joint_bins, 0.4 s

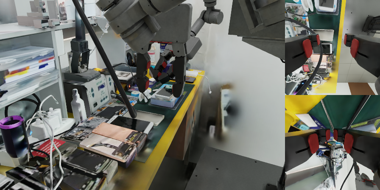R joints 13 81 70 103 98 64 3, 449 -190 35, 30 68 -68, -92 40 0, 21. L joints -152 -97 158 -111 -70 122 -25, 290 155 132, -1 0 -100, -100 -8 1, 106. Camera -9 860 438, 43 -81 -39, -88 -47 0

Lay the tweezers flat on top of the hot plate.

125 128 129 126 129 128 127 38 128 128 128 128 128 128 128 254
